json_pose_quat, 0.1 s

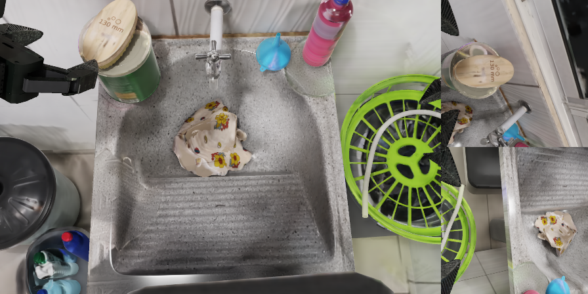R 375 -352 99, 4 47 -88, 100 -8 0, 95. L 479 228 247, 60 -35 -72, -50 -86 0, 95. Camera 153 11 822, 27 -1 -96, -2 -100 0
{"right": {"position": [0.375, -0.352, 0.099], "rotation": [0.166, -0.713, -0.657, -0.178], "gripper": 0.095}, "left": {"position": [0.479, 0.228, 0.247], "rotation": [0.095, 0.896, -0.242, 0.359], "gripper": 0.095}}

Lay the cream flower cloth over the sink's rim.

{"right": {"position": [0.374, -0.353, 0.105], "rotation": [0.168, -0.713, -0.658, -0.176]}, "left": {"position": [0.479, 0.228, 0.246], "rotation": [0.096, 0.897, -0.242, 0.359], "gripper": 0.094}}
